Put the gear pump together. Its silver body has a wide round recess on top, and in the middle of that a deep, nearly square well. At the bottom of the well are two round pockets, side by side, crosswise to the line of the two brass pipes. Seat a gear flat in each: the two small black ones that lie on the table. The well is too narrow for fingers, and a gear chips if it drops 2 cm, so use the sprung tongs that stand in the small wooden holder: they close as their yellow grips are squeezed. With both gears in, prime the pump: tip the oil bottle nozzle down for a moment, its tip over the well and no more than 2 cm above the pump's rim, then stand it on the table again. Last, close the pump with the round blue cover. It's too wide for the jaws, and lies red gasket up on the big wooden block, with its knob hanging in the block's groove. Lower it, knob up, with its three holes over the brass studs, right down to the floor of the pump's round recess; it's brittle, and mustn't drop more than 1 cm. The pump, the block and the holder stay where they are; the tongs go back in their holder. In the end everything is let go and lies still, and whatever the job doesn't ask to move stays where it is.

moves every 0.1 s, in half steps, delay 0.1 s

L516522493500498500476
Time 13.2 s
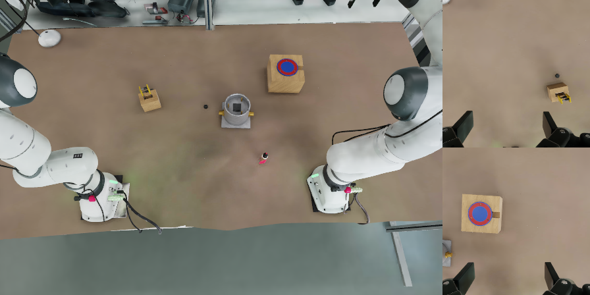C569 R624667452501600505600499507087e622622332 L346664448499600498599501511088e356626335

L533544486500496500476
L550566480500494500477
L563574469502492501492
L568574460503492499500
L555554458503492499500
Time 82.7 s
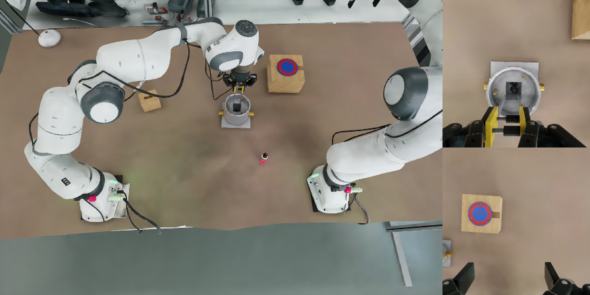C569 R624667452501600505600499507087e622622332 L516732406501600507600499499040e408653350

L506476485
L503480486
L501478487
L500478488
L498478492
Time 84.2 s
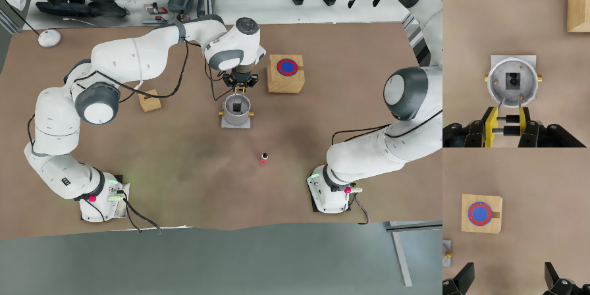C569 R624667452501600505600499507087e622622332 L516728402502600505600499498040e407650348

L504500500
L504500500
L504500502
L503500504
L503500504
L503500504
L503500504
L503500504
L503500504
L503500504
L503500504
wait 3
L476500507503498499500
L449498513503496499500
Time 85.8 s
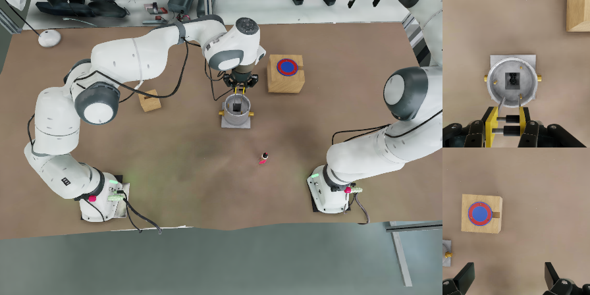C569 R624667452501600505600499507087e622622332 L517728402502600506600498497040e405649348

L420496517502492501500
L394492514501490503500
L383488509499490502500
L410488494497492501500
L409490486496492500500
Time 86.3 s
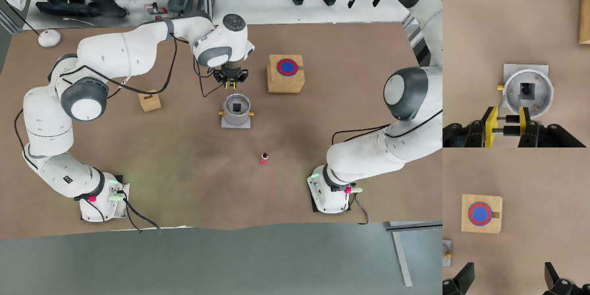C569 R624667452501600505600499507087e622622332 L503727409501600509600499502040e398643347

L410494485496492498500
L402496487496492498500
L418496487496492498500
L413494488495492497500
L410494489495490497500
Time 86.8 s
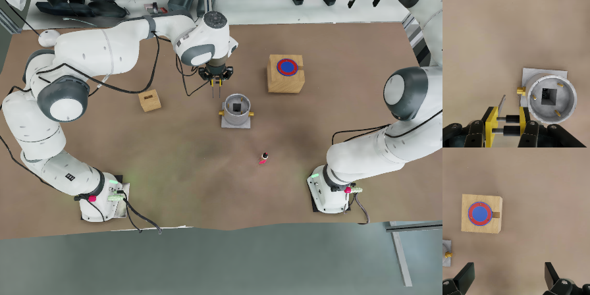C569 R624667452501600505600499507087e622622332 L489727411500600510600499505040e389635342

L402494491495490497500
L421494490496492498500
L418494491496492498500
L415494492497490496500
L404494495497488496500
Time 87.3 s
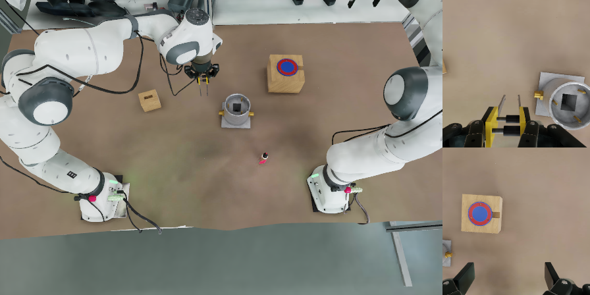C569 R624667452501600505600499507087e622622332 L475726413499600509600500509040e382630337

L422494493497490496500
L416494495497490496500
L414494494497490496500
L406494496497490496500
L426494493497492496500
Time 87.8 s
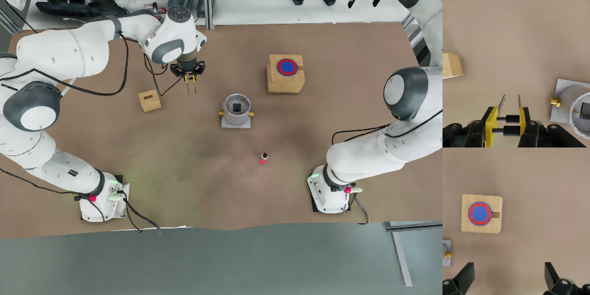C569 R624667452501600505600499507087e622622332 L460726416498600510599501514040e377627331

L422494493498490495500
L419496494497490494500
L409498495497488494500
L426496493498490495500
L425496495498490495500
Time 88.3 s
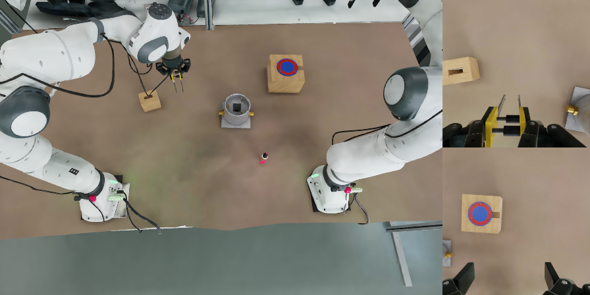C569 R624667452501600505600499507087e622622332 L445726418497599510598501519040e372624325

L423498494498490495500
L413500495498490495500
L430498494498492495500
L426500493498490495500
L423502494499490493500
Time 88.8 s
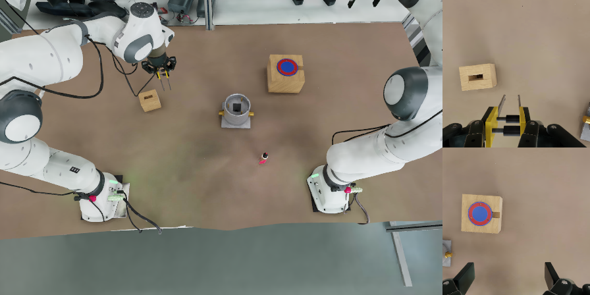C569 R624667452501600505600499507087e622622332 L431727421496599510597502523040e369623320

L415504496499488493500
L432502494499490493500
L432510494499490493500
L432518494499490493500
L422526496499488493500
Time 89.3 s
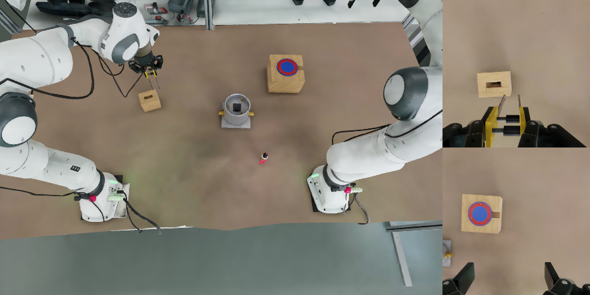C569 R624667452501600505600499507087e622622332 L417729423496599510596501527040e366622317

L439520494498490495500
L447530493498492495500
L458534493499492493500
L463538493499492493500
L473542492498494495500
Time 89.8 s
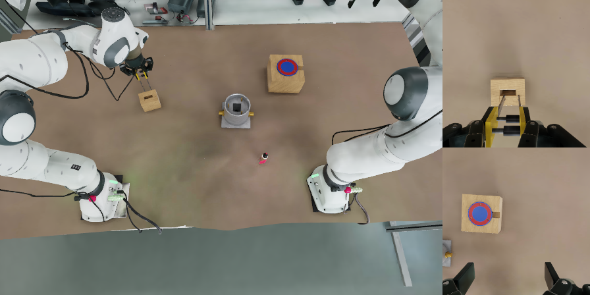C569 R624667452501600505600499507087e622622332 L406736424496599510595501531040e365622317

L482540492498496495500
L492538493498496495500
L497534496
L500530500
L500528500
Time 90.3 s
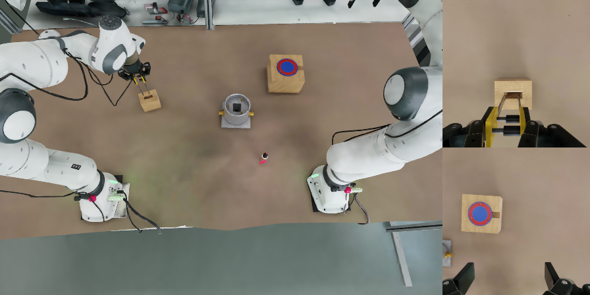C569 R624667452501600505600499507087e622622332 L403742423496599510595500532040e365622318

L501528503
L499524502
L499522502
L499520502
L499516502
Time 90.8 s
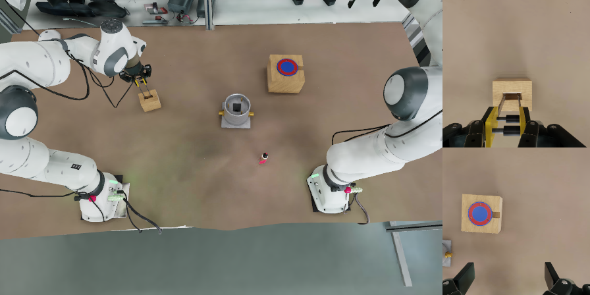C569 R624667452501600505600499507087e622622332 L404745423497599510595500532040e365622320

L497512501
L497510501
L497508501
L497508501
L497508501
L497506501
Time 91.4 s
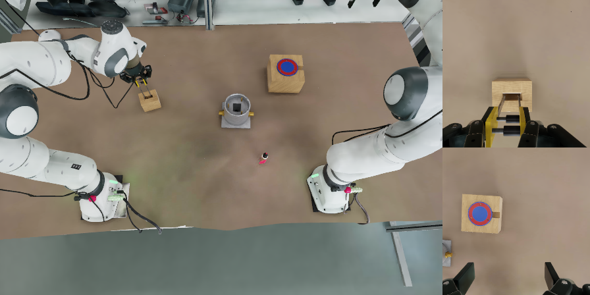C569 R624667452501600505600499507087e622622332 L404746423497599510595499532040e365622321

L500504500
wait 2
L504500500
L504500500
L504500500
L504500500
L503500499
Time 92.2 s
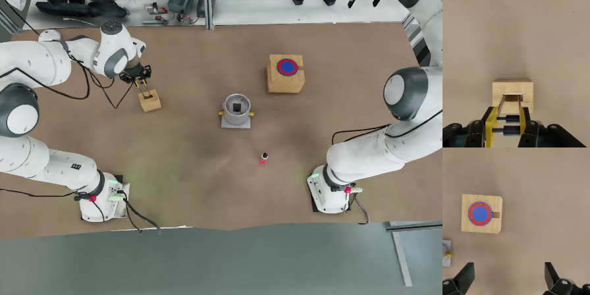C569 R624667452501600505600499507087e622622332 L403747423498600510594499533040e365623321

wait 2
L503504499
L503508499
L503514499
L501516498
L501514498
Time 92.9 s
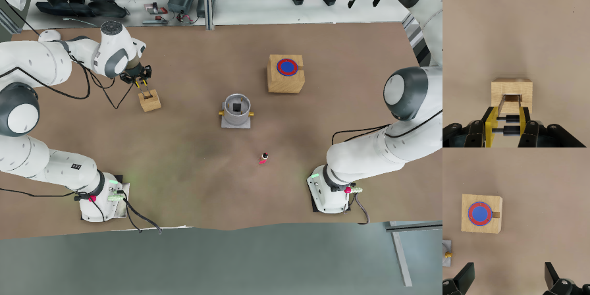C569 R624667452501600505600499507087e622622332 L404748424498600509594498534040e365623322

L499508497
L499504497
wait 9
L498516499497502501500
L499536497493502501500
L499552497489502499500
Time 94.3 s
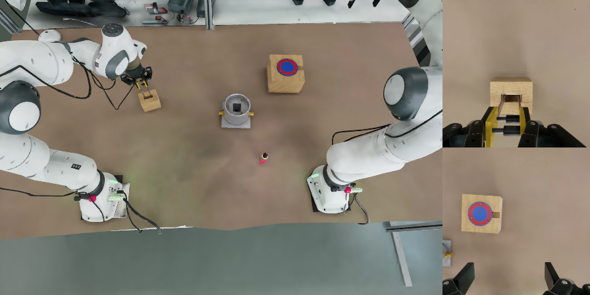C569 R624667452501600505600499507087e622622332 L403750423498600508594499534040e366623324

L502558501488502498500
L502558505486502497500
L501544507489502496500
L500532512490502497500
L500524516493502496500
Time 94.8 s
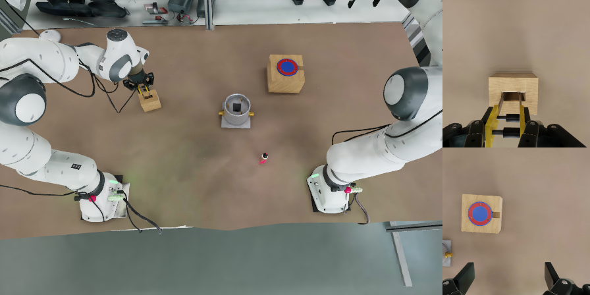C569 R624667452501600505600499507087e622622332 L404759421498600503594501534040e366624329

L500522516493502496500
L500520516495502497500
L499522513496502495500
L499524513
L499524513
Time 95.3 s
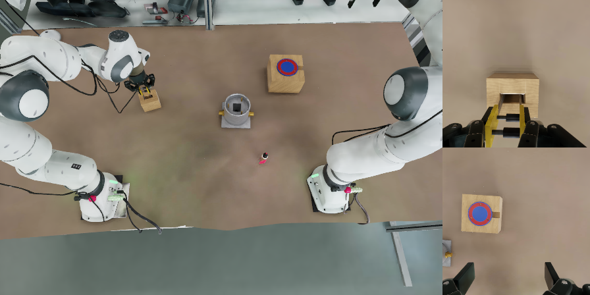C569 R624667452501600505600499507087e622622332 L404762421499600502594501534040e367625332

L498520512
L498514512
L496510511
L496508511
L496506511
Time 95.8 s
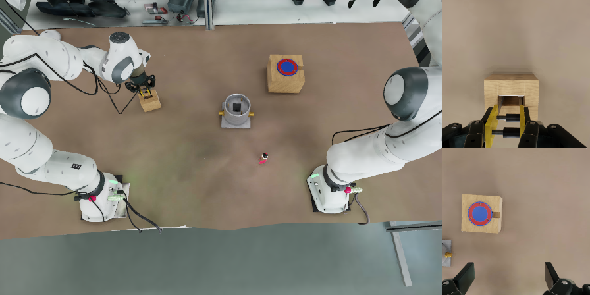C569 R624667452501600505600499507087e622622332 L404763421499600501594501535040e367626334

L496506511
L499506511
L501504510
L503502506
L504500502
hold
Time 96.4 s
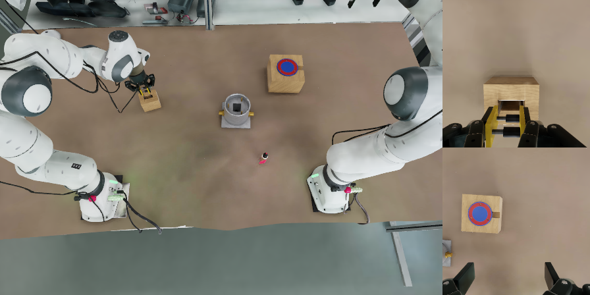C569 R624667452501600505600499507087e622622332 L403764423500600501594500533040e367626335

L502500496
hold
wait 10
L501500498499500502524
L501500498500500500524
L501500498500500500523
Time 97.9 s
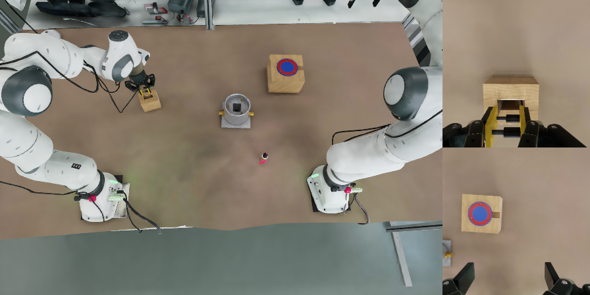C569 R624667452501600505600499507087e622622332 L403764423500600499594500533053e367626336

L502500501502500501511
hold
hold
hold
hold
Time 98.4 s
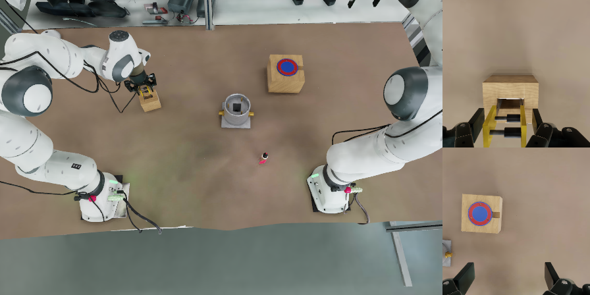C569 R624667452501600505600499507087e622622332 L404764423500600500594500533064e367626335

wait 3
L498476504
L498452504
L503426499
L506404489504502500500
L532388467513506498492
L556382444522512498492
L570400427524514497493
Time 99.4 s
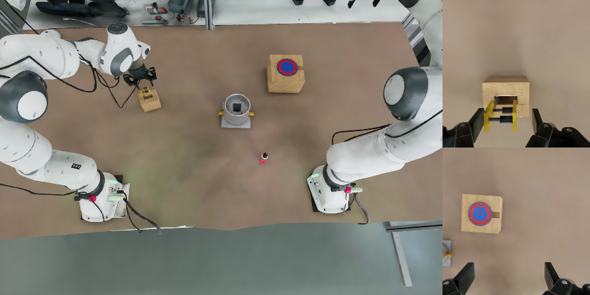C569 R624667452501600505600499507087e622622332 L409751424500600506595498530057e367624327

L570424415524512497500
L563442416525510496500
L537464438520506497500
L536480442518506496500
L542488445520506497500
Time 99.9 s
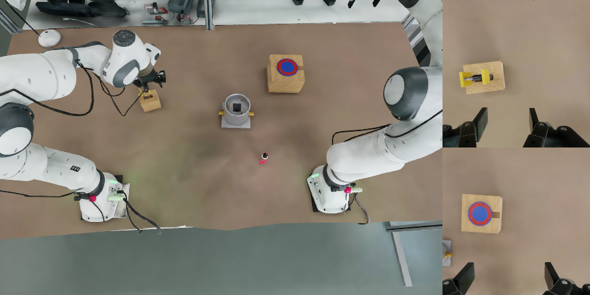C569 R624667452501600505600499507087e622622332 L423740413503598519598494520056e366622311

L555492441523506496500
L540492449517504498500
L538492448520506502500
L538492452522508501500
L549494449527508501500
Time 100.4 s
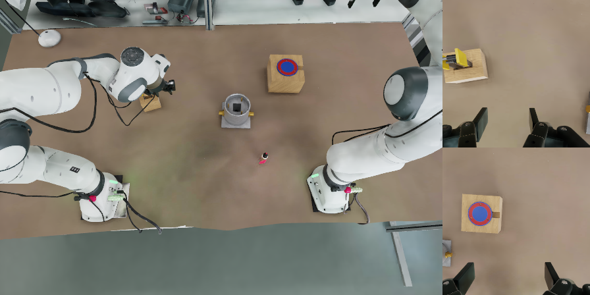C569 R624667452501600505600499507087e622622332 L436741404507596528598489514056e367622305

L533496457521506503500
L534498455521506503500
L537498459524508502500
L544500458527508501500
L526498469522506501500
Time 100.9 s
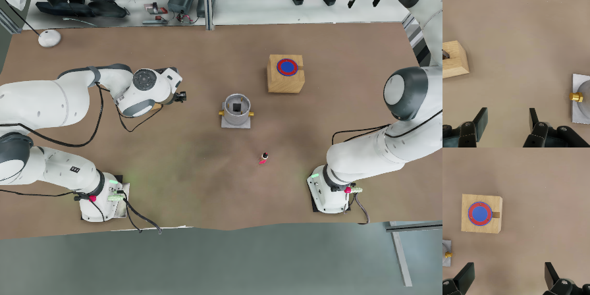C569 R624667452501600505600499507087e622622332 L449742394510592538599486506056e369622301

L526500469522506501500
L529500473524506502500
L541504468527506501500
L527502476524504502500
L533500477524504502500
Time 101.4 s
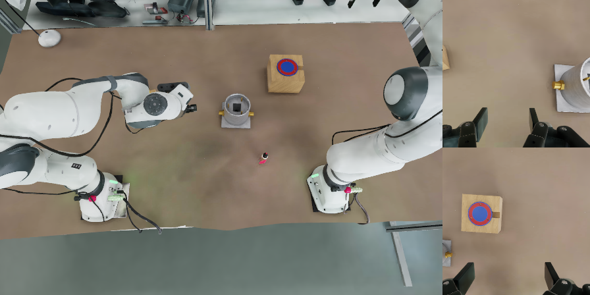C569 R624667452501600505600499507087e622622332 L460745384514588546599485499056e374623298

L540498481527506501500
L551498478530508500500
L536496488527506501500
L538498489527506501500
L543500487530506500500
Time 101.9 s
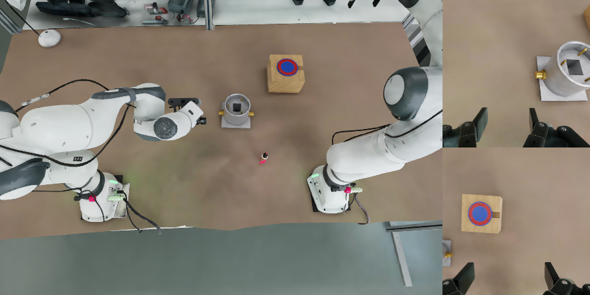C569 R624667452501600505600499507087e622622332 L471747376518583553598484492056e381626293

L555504483533508502500
L540502494530504503500
L544504495533506502500
L549506495534506501500
L561510488534508501500
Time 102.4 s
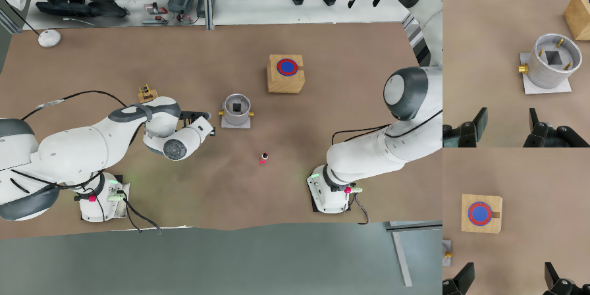C569 R624667452501600505600499507087e622622332 L482750367522577560598484485056e388631283

L547508498531506501500
L551510499532506500500
L557512497532506500500
L568516489533508498500
L556514499528506499500
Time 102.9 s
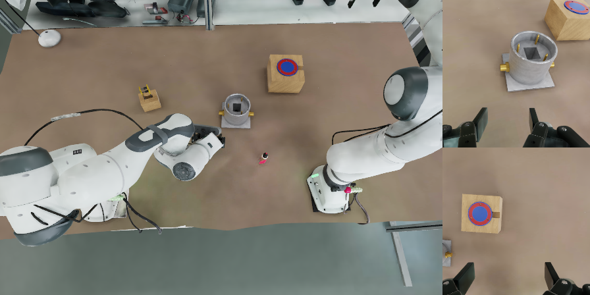C569 R624667452501600505600499507087e622622332 L493752359527569568596486476056e395640271

L559518496529506498500
L562520495529504498500
L571522487530506496500
L557518497527504497500
L559520496529504498500
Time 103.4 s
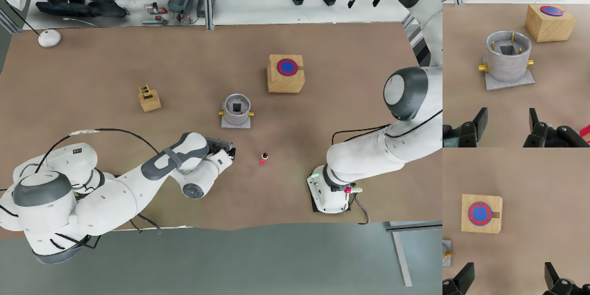C569 R624667452501600505600499507087e622622332 L505756351533560573594488468056e401652260

L562522495529502498500
L572524490530504496500
L558520498525502496500
L561522497527504497500
L565524495528504495500
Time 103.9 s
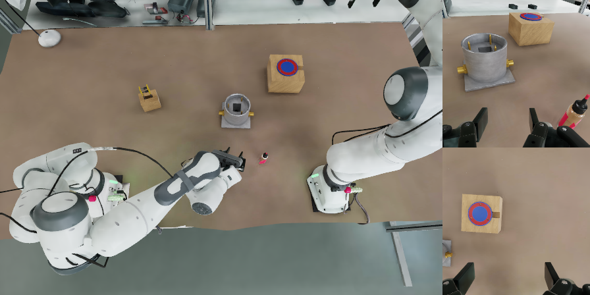C569 R624667452501600505600499507087e622622332 L516760343537551577592491461056e404664253

L573526488530504496500
L559522496525502496500
L562524495525504496500
L561524497525504496500
L560522499523504495500
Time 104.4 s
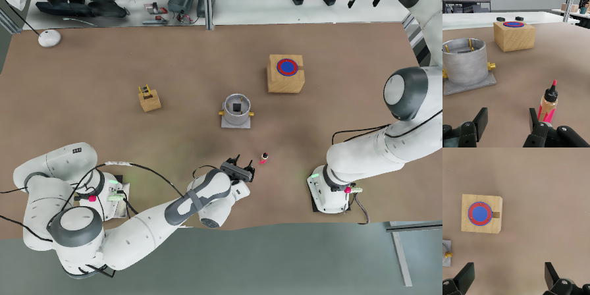C569 R624667452501600505600499507087e622622332 L527763336543541580589495455056e407676248

L555522500523502496500
L544518508518500496500
L534516512516500495500
L530514516514498496500
L524512518514498496500
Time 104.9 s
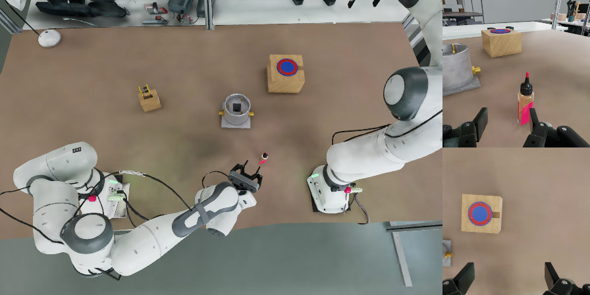C569 R624667452501600505600499507087e622622332 L535766331546534582587498451056e410685246

L522510519512498495500
L519510520511498497500
L516510520511498497500
L516510520511496497500
L512510523509496496500
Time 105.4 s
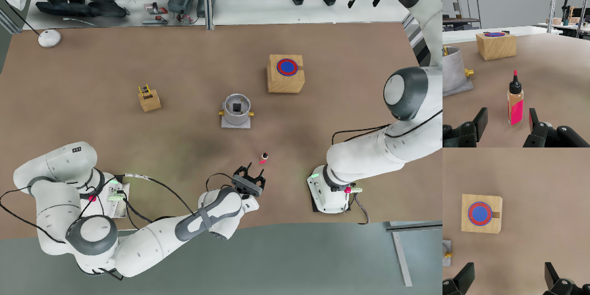C569 R624667452501600505600499507087e622622332 L539767329548531582586500450056e411689246

L509508525509496496500
L505506528506496497500
L501506530506494497500
L500504532506494497500
L499504531506494497500
